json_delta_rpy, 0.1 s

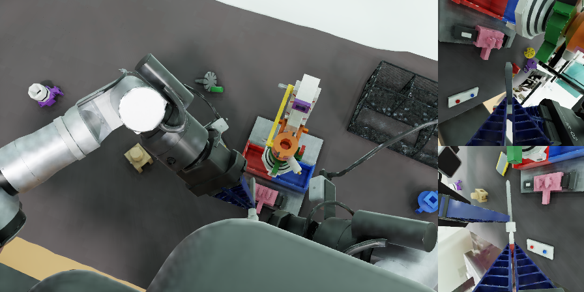R 239 5 130, 11 69 -71, 1 -72 -69, 6. L 279 27 122, -13 -76 -64, 41 -62 67, 10. Camera 114 21 892, 30 12 -95, 36 -93 0

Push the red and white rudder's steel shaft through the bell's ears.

{"right": {"position": {"x": 0.3, "y": 0.5, "z": 0.2}, "rotation": {"roll": 0.2, "pitch": -0.1, "yaw": 0.0}, "grip": 0.00}, "left": {"grip": 0.00}}
